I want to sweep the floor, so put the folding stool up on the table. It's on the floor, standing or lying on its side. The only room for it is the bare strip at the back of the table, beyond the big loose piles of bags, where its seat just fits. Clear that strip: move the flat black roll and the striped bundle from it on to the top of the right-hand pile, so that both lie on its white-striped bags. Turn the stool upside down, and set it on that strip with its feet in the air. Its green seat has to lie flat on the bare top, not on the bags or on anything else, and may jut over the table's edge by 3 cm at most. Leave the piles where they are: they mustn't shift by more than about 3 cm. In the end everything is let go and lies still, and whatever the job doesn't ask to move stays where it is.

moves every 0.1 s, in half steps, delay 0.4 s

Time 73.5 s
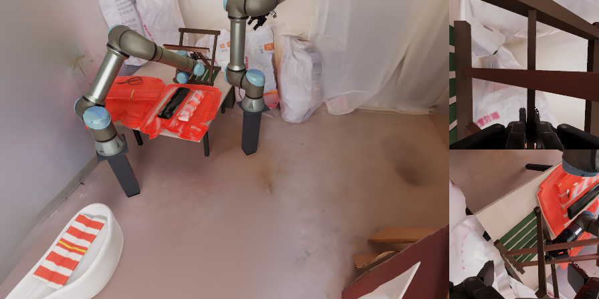C546 R544652686434574486448442437087 L448701685523500597500400500009

L505502505500504500492
L507502506
L505502505500504502492
L505502505500504500492
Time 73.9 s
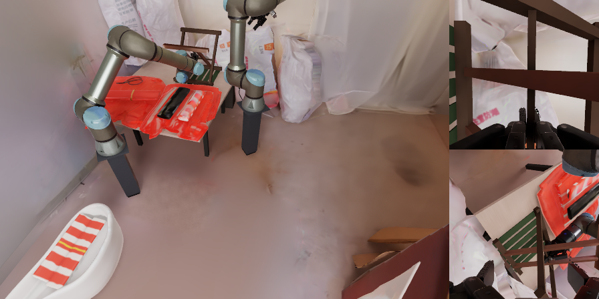C546 R544652686434574486448442437087 L450701686526500597500400500009

L503504503
L503504503498504500492
L503502505
L503502503
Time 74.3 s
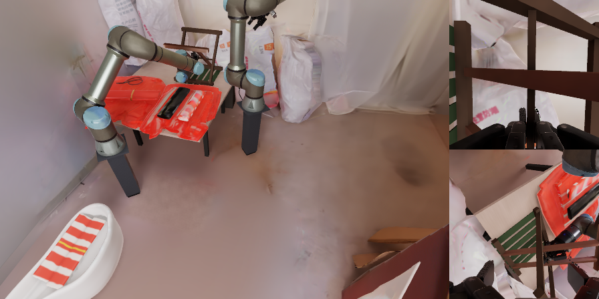C546 R544652686434574486448442437087 L451701687528500596500400500009

L501504502
L500508500500502500492
L502508500
L500508500
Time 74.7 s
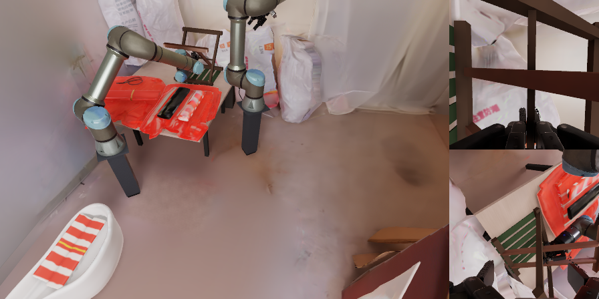C546 R544652686434574486448442437087 L451701688530500595500400500009

L500510500
L500506500
L500506498
hold
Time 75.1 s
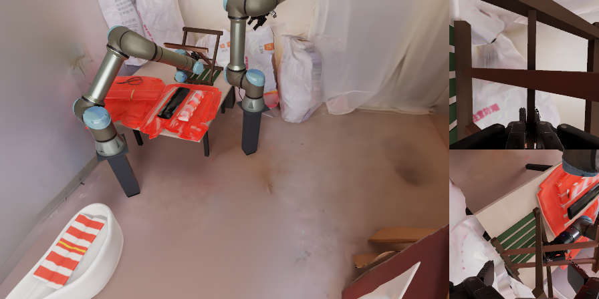C546 R544652686434574486448442437087 L451702688531500595500400500009

hold
hold
L500504500
L500506500
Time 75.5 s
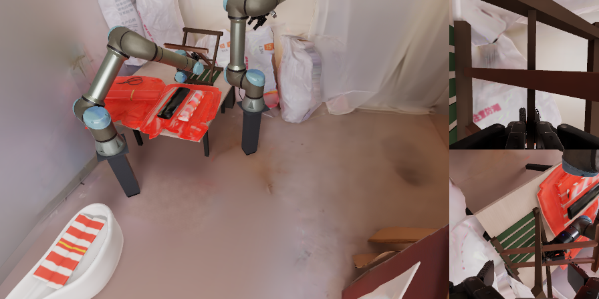C546 R544652686434574486448442437087 L451703688531500595500400500009

L500506500500500500540
L500502500500500500540
L500500500500500500540
L500504498500500502530
L499504498500500502517
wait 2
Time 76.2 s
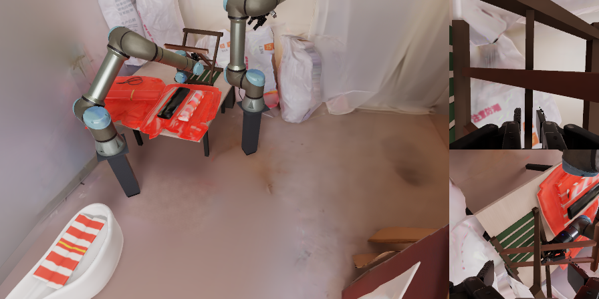C546 R544652686434574486448442437087 L451703688531500595499400500034

hold
hold
hold
hold
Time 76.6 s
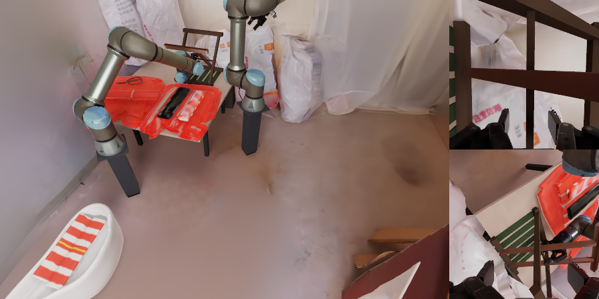C546 R544652686434574486448442437087 L451704688531500595500400500051

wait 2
L496498489
L493498478
L491498469
L491498469
L491500469
L489498469
L489498469
